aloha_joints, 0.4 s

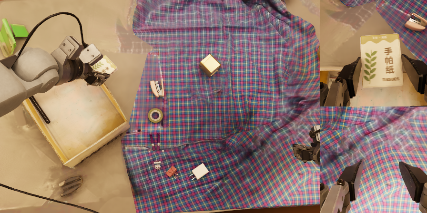R joints 20 -9 -97 123 94 -26 25, 283 -375 151, 31 3 -95, 8 -100 0, 52. L joints -31 -38 101 -95 -83 23 6, 509 195 167, 29 -33 -90, -75 -67 0, 54. Camera 146 28 1238, 23 0 -97, -1 -100 0
[-0.545, -0.668, 1.756, -1.653, -1.440, 0.403, 0.101, 0.54, 0.342, -0.151, -1.690, 2.154, 1.632, -0.449, 0.442, 0.51]

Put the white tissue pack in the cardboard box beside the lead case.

[-0.582, -0.590, 1.828, -1.610, -1.272, 0.322, 0.285, 0.42, 0.342, -0.151, -1.690, 2.154, 1.632, -0.449, 0.442, 0.51]
